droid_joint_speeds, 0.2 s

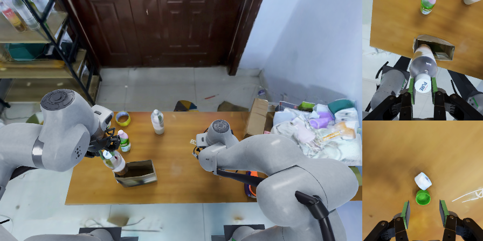R joints 9 11 9 -146 -6 158 -111, 431 -203 49, 0 0 -100, 71 71 0, 56. L joints -2 -42 -13 -137 -9 95 -30, 311 231 407, -1 0 -100, 34 -94 0, 30. Camera 64 -24 1108, 48 -2 -88, -2 -100 2

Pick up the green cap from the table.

[0.00, 0.00, 0.00, 0.00, 0.00, -0.01, 0.00, 0.36, 0.00, 0.00, -0.02, -0.13, -0.02, 0.13, 0.01, 0.78]
